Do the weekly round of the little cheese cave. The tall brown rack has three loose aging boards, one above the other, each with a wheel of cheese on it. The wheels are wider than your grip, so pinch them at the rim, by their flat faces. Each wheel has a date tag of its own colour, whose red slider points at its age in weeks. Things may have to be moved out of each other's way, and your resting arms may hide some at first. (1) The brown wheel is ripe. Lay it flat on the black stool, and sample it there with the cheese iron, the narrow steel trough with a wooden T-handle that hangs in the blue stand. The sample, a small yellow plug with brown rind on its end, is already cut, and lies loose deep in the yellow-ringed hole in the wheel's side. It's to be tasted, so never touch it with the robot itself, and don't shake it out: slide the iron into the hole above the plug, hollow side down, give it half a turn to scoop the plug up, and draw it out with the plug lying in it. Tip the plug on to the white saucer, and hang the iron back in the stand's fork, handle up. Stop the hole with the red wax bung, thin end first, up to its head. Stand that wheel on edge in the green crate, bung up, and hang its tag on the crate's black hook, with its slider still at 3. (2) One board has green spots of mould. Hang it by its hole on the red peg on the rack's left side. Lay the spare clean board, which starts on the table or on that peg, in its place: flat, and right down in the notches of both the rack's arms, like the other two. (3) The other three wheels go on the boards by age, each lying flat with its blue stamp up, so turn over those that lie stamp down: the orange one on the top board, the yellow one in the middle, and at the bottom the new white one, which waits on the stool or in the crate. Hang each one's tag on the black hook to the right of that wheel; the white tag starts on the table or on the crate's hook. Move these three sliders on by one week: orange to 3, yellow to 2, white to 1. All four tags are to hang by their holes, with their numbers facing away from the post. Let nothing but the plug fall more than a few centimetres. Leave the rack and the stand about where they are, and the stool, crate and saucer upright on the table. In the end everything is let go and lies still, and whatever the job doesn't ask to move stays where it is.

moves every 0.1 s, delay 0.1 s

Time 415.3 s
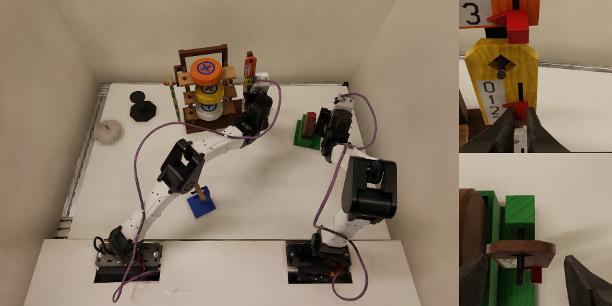C559 R593706406526542587596499471051 L519689434493505600600497507008

L500508499
L500507499
L500506499
L500505499
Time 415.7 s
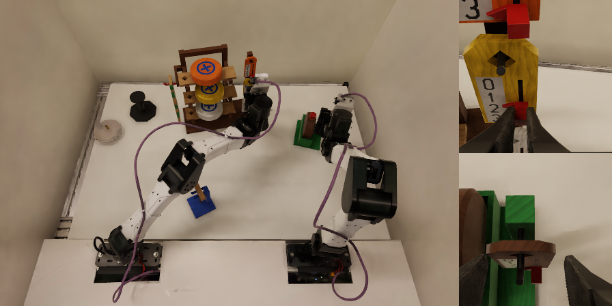C559 R593706406526542587596499471051 L519690434493504600600497507008

L500503499
L500502499
hold
hold
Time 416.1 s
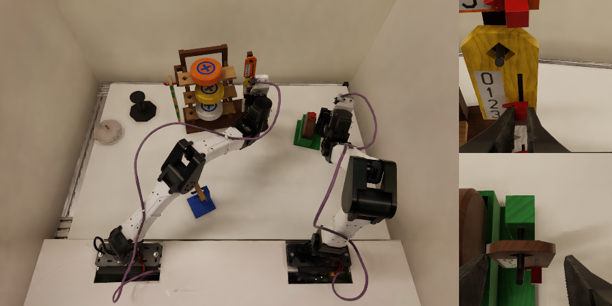C559 R593706406526542587596499471051 L519692433494505600600498507008

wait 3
L500499500499500500523
L500499500499500500523
L500499500499500500520
L500498500
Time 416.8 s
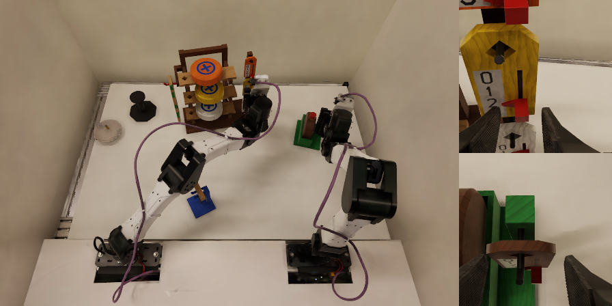C559 R593706406526542587596499471051 L519692433494505600600499507029

L501497500
L501496500
L501496501
L501494498
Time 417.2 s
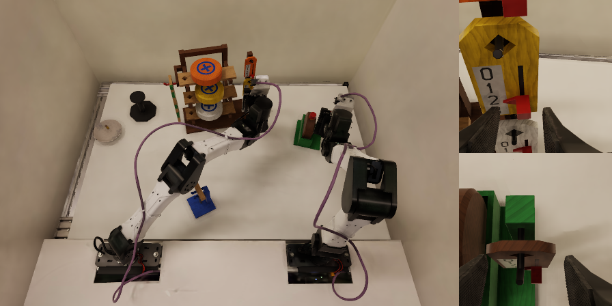C559 R593706406526542587596499471051 L519693433493507600600500507030

L502494495501501499500
L502494494
L500494496
L499491497
